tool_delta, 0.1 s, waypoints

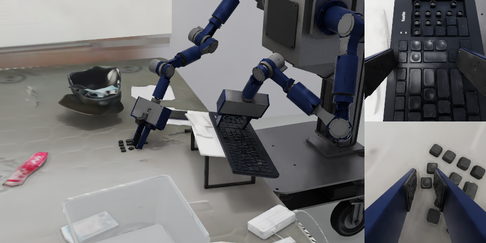R -171 896 1765, -39 84 -38, -69 0 72, 24. L 172 757 1650, -21 80 56, 98 17 13, 86. Camera 914, 0 41 91, 100 0 0

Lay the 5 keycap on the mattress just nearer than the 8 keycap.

R505501498500501500497 L498503501495501500500
